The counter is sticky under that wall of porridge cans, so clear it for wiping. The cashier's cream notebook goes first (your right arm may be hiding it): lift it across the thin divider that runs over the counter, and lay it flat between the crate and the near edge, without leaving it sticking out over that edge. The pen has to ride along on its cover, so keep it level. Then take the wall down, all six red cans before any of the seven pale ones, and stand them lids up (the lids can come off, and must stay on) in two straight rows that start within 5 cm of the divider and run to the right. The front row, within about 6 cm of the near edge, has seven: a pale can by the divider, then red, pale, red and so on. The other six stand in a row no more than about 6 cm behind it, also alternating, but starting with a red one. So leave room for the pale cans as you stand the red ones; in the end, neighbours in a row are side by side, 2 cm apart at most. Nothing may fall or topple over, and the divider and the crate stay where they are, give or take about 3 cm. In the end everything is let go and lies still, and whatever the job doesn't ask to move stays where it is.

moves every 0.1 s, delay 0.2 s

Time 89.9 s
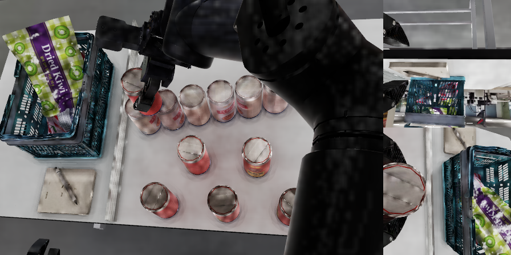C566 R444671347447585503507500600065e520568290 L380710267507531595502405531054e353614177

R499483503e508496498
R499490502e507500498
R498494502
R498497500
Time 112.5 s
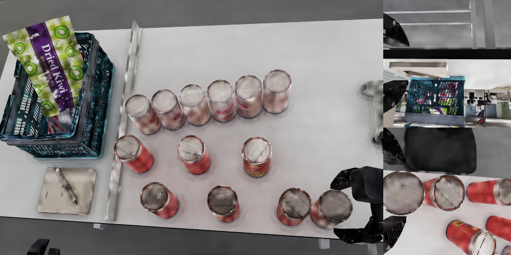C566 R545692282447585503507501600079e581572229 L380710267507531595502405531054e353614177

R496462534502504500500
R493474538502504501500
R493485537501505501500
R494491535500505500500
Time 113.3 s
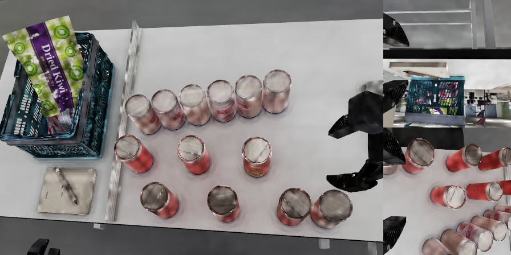C566 R541673305447584511519499598082e581568230 L380710267507531595502405531054e353614177

R497503523499503499500
R495506529500504499500
R492506535500504499500
R496505521500503500500
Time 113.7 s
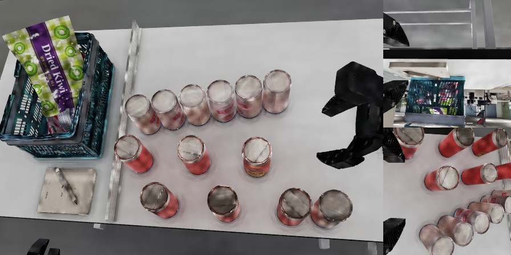C566 R538673317448584513524500597085e578567241 L380710267507531595502405531054e353614177

R497508521500503500500
R496512527500505500500e485504529
R492513534500504500500
R498511520
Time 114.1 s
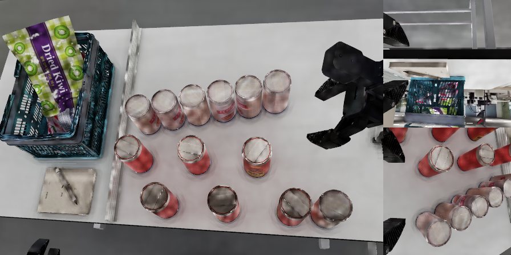C566 R535676328448584516530500595085e574568251 L380710267507531595502405531054e353614177

R498512519499503499500
R495512526500504500500
R493513528500504500500
R497511520
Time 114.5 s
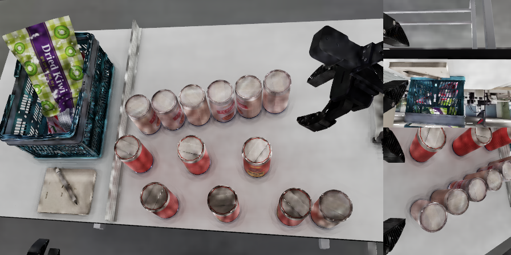C566 R533680338449584519534500594085e567571261 L380710267507531595502405531054e353614177

R498509515500502499500
R498507514
R497506512500502500500
R498505510
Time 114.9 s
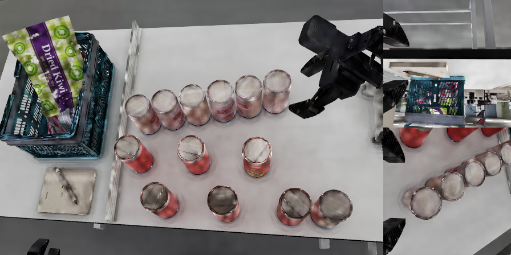C566 R531684347451584521538499593085e561575267 L380710267507531595502405531054e353614177

R499504507
R498503507500501500500
R498503507
R498503507
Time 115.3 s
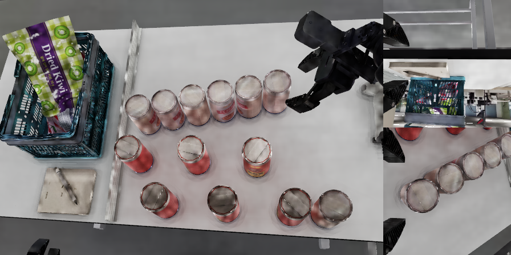C566 R530686351451584522539499592085e557578270 L380710267507531595502405531054e353614177

R499503506500501500500
R499502504
hold
hold
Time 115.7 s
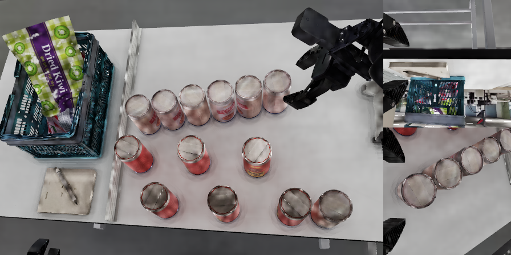C566 R530687353451584522540499591085e555580272 L380710267507531595502405531054e353614177

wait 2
R497505501
R494510502
R488520504
R485528507
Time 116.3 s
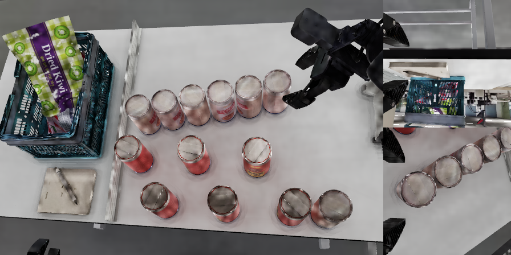C566 R529688354451584522541499591085e553582272 L380710267507531595502405531054e353614177

R484530506
R486528505
R492518503500501500496
R496511501
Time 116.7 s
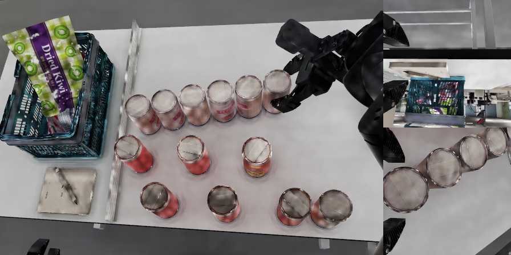C566 R523698356451584522540499591085e545591275 L380710267507531595502405531054e353614177

R501503501500500500463
R499501501500500500465
R500500501500500500473
R500500500500500500484
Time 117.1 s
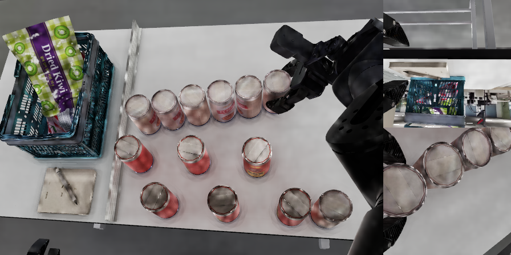C566 R521702357451584522541500591070e540597275 L380710267507531595502405531054e353614177

R500500500500500500484
R500500500500500500484
R501498500
R502496500
R504487501
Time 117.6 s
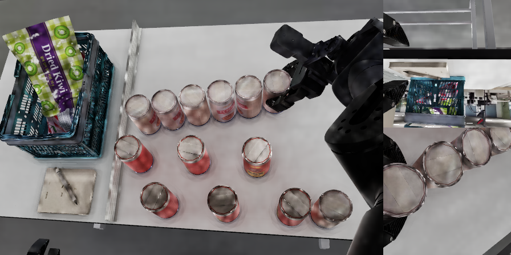C566 R521702357451584522541500591064e540596275 L380710267507531595502405531054e353614177

R506478503
R506462505
R504453504
R502443505
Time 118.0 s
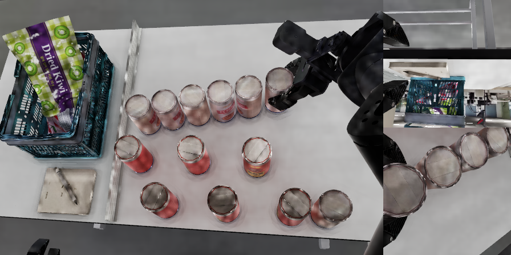C566 R522697356451585521541501591064e545590275 L380710267507531595502405531054e353614177

R500439504
R499445505
R499454505
R499469502
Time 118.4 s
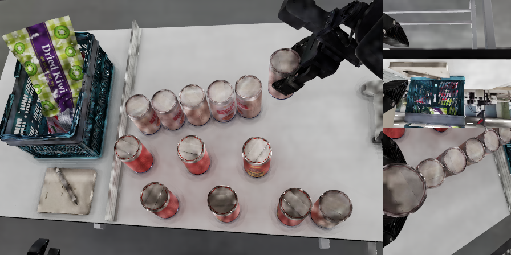C566 R524677356451585521541501591064e555574273 L380710267507531595502405531054e353614177

R500479502
R500490501
R501495502
R501498501
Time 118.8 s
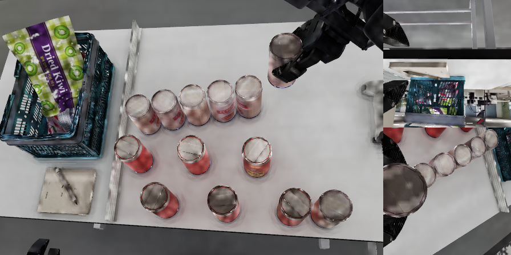C566 R523666357451584522541500591064e558566271 L380710267507531595502405531054e353614177

R501498502
R501498502
R501498502
R500498501
R500498501
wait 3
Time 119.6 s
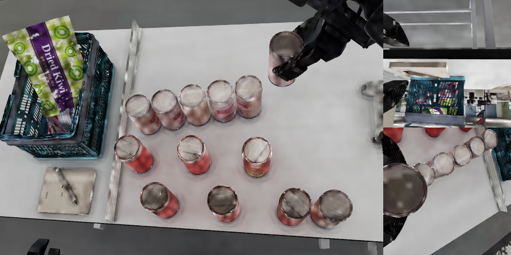C566 R524666357451584522541500591064e559566270 L380710267507531595502405531054e353614177

R500499496
R500500492500498500490
R501501481500496500490
R501501472500494500490
R501500466500493500490
R499499464500492500490
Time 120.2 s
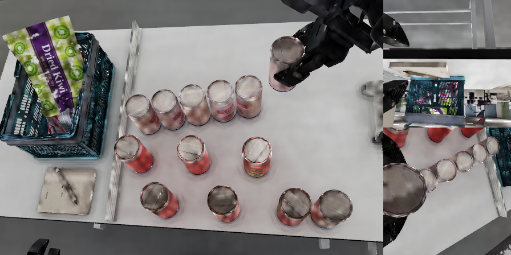C566 R524666352450584520537500593064e562565268 L380710267507531595502405531054e353614177

R499500466500492500490
R499500465500492501490
R500500463500492501490
R500500462499492500490
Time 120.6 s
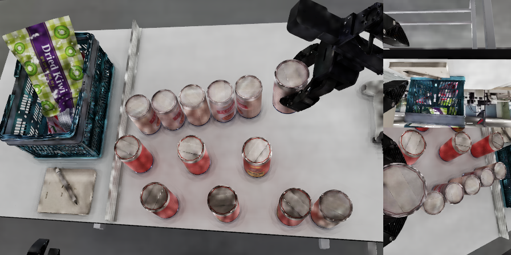C566 R524666338449584515526499596064e568562259 L380710267507531595502405531054e353614177

R499500475499495500490
R498499476500495501490
R500500469500493500490
R500502472499495500490
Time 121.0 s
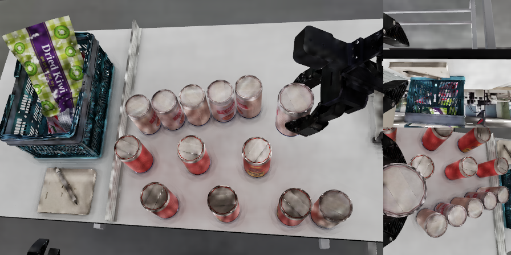C566 R525665326447584510517500599064e573561252 L380710267507531595502405531054e353614177

R498503479500496501490
R499505480500496501490
R500515484
R499522492500498500490
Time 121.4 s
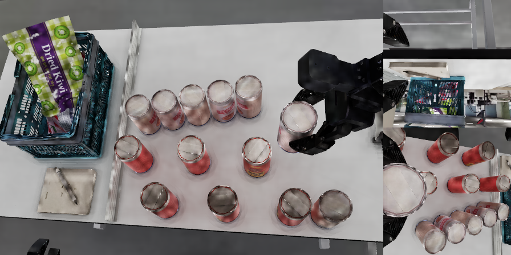C566 R525666316447584506510499600064e576562246 L380710267507531595502405531054e353614177

R500531496
R500538497
R501529497
R500528497
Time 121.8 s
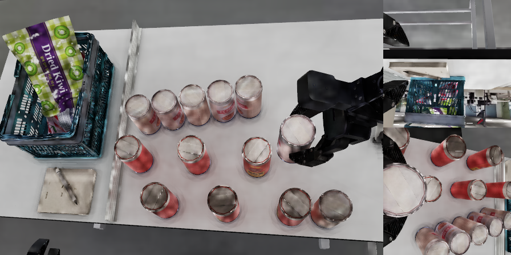C566 R525675314446584505507498600064e575565248 L380710267507531595502405531054e353614177

R499531500
R499532498
R500528497
R499523499
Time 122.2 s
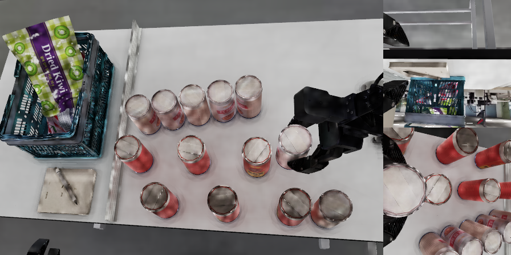C566 R525687313446584505507499600064e572570254 L380710267507531595502405531054e353614177

R499519499
R499516499
R499510500
R499508500
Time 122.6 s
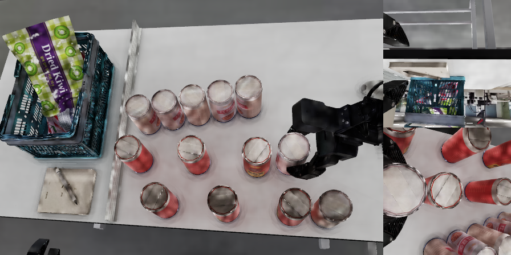C566 R525695313446584504507499600064e569575258 L380710267507531595502405531054e353614177

R499507501
R498508500
R498509500
R498508500
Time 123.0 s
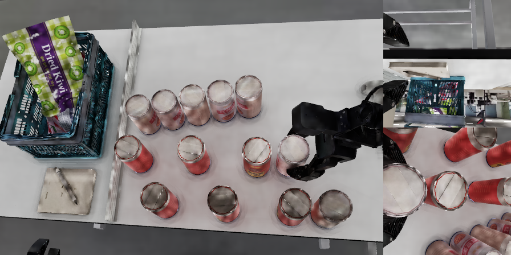C566 R525698313447584504507499600064e567578259 L380710267507531595502405531054e353614177

R499506500
R499505500
R498503501
R498501501
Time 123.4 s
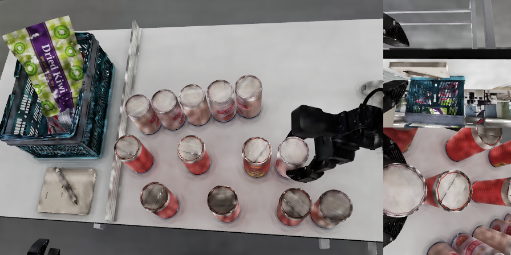C566 R525701313447584504507499600064e566579260 L380710267507531595502405531054e353614177

R498500501
hold
hold
R499501500500501500516
R499500500500501500516
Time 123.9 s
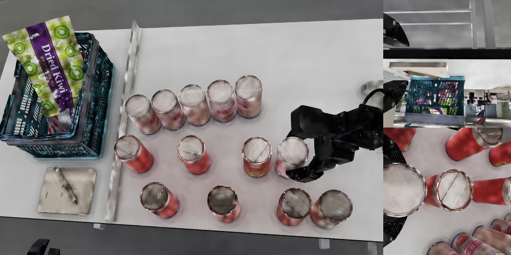C566 R525701313446584504507499600064e566580260 L380710267507531595502405531054e353614177

R500500499499500500514
R502501499499500500506
R502502499
R500502498
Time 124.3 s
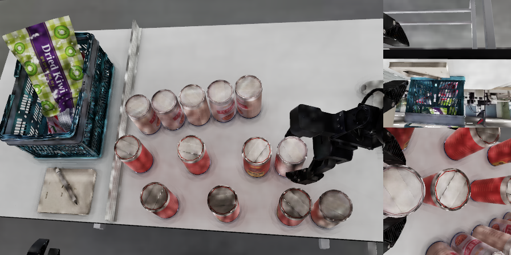C566 R525701313446584505508499600079e566580260 L380710267507531595502405531054e353614177

hold
hold
R501495499
R501489499
R505476500
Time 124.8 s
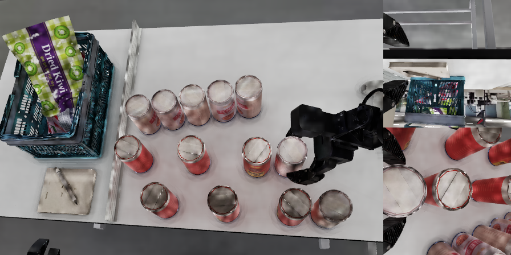C566 R525701313446584504508500600079e566579260 L380710267507531595502405531054e353614177

R507466499
R506458505
R503455509501501500500
R497466521501504500500
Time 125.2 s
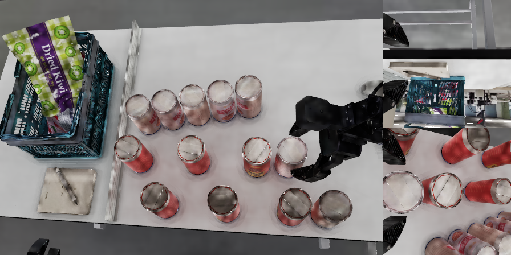C566 R527691313446584504508501600079e570573256 L380710267507531595502405531054e353614177

R492478529501506500500
R488493533501506500500
R487502535501506500500
R488509533500506499500
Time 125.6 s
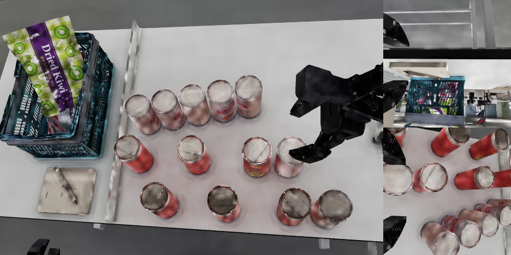C566 R525680321446584508514500599079e571568255 L380710267507531595502405531054e353614177

R493506520500503499500
R492506521500503500505
R491509528500506500505
R488509530500506500500
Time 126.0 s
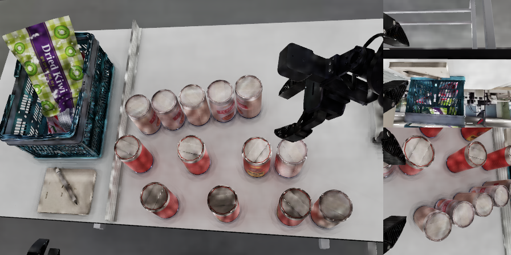C566 R520681332447584511520499598080e565570263 L380710267507531595502405531054e353614177

R493507522500504500500
R495506518500503499500
R495505516500503499500
R494504515500503500500
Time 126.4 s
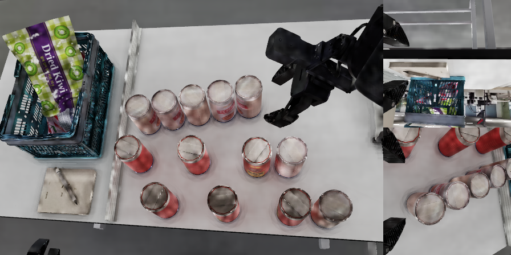C566 R516684342448584515527500596084e559574269 L380710267507531595502405531054e353614177

R496504512
R497504509500502500500
R498502508
R499502505
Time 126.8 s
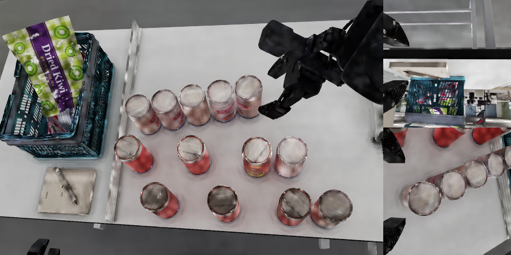C566 R514686348449584517530500595084e555576273 L380710267507531595502405531054e353614177

R499501504500501500500
R498502505
R497502507500502500500
R498502506
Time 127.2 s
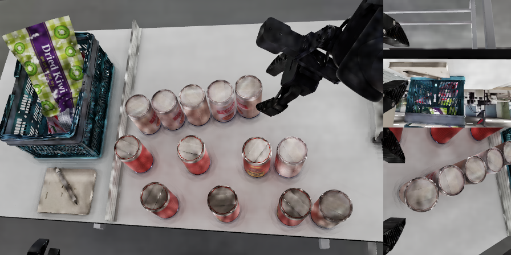C566 R513686350449584517532500595084e553577274 L380710267507531595502405531054e353614177

R500501503
hold
hold
hold
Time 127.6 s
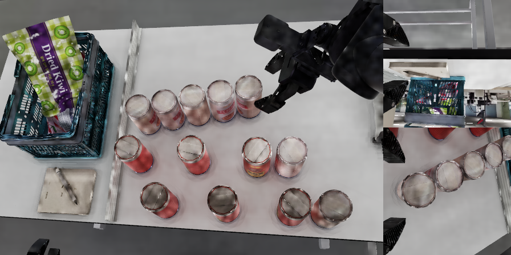C566 R513687352449584518533499594084e552578275 L380710267507531595502405531054e353614177

R497505501
R494510502
R487520503
R484528506
R483530505
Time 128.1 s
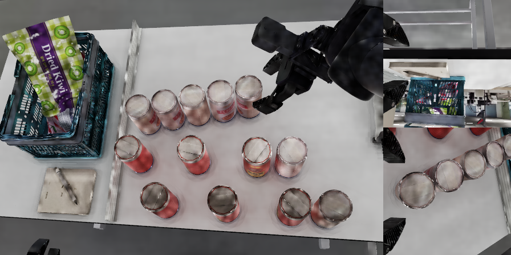C566 R511690352449584518533500594084e549581276 L380710267507531595502405531054e353614177

R486528504
R492518503
R495510501
R499503502500500500464
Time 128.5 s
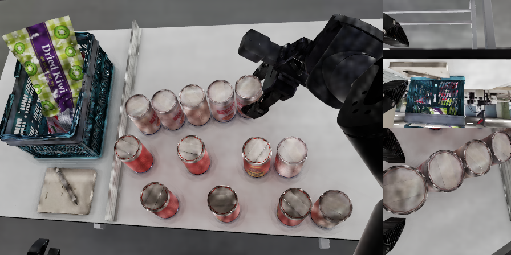C566 R505700354449584518533500594084e541590278 L380710267507531595502405531054e353614177

R499501501500500500464
R500500501500500500470
R500500500500500500484
R500500500500500500484
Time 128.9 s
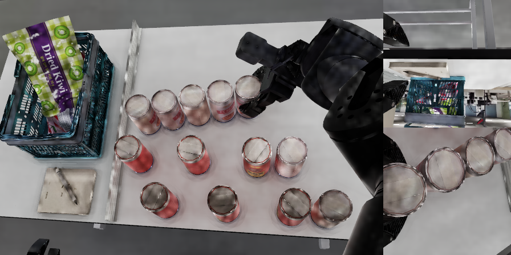C566 R504702355449584518533500594064e539592278 L380710267507531595502405531054e353614177

R500500500500500500484
R501498500
R502496500
R504487501
R506478503
R505463505
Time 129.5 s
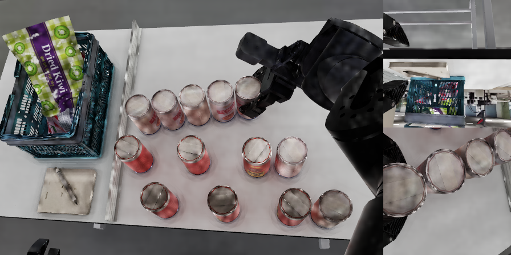C566 R504701354449584517533501594065e540591278 L380710267507531595502405531054e353614177

R504454504
R502444504
R501440504
R499446505
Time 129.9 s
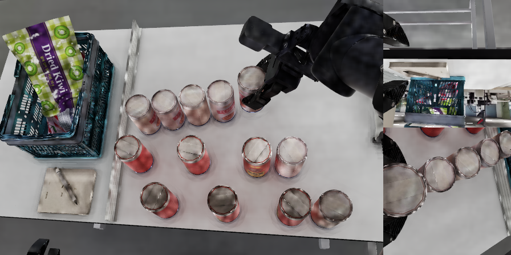C566 R506688354450585517533501594065e547580277 L380710267507531595502405531054e353614177

R499454504
R499469502
R500479502
R499490501
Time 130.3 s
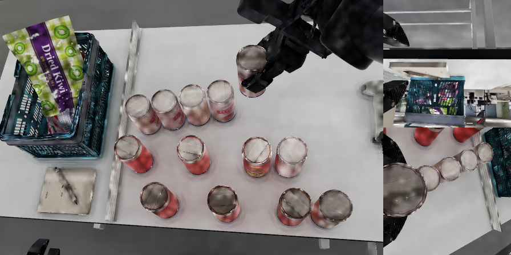C566 R506669354450585517533500594065e554567275 L380710267507531595502405531054e353614177

R500495501
R500497501
R501497502
R501497502
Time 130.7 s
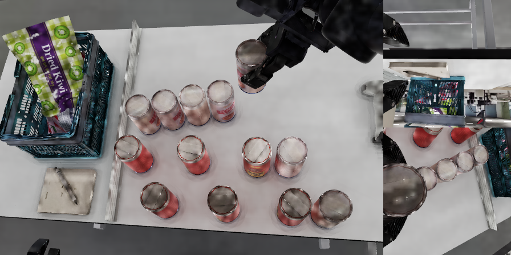C566 R506666354449585517533500594065e555564274 L380710267507531595502405531054e353614177

R500498502
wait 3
R499499495
R499500490
R500501476500498500490
R500502466500496499490
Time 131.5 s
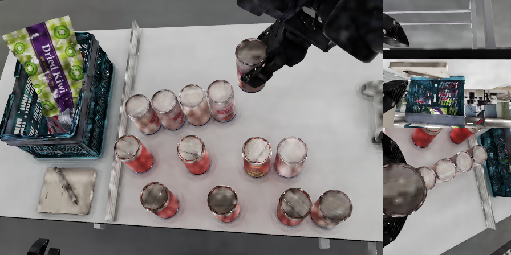C566 R506665354449584518533500594065e556564273 L380710267507531595502405531054e353614177

R500502475499497500490
R498501476500497500490
R499500469500496500490
R499501460499496500490
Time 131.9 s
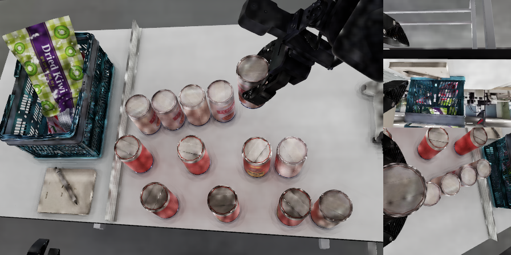C566 R506666344449584516529500596065e561561268 L380710267507531595502405531054e353614177

R499501475
R498501475500497500490
R499501469501496499490
R499502460499496500490
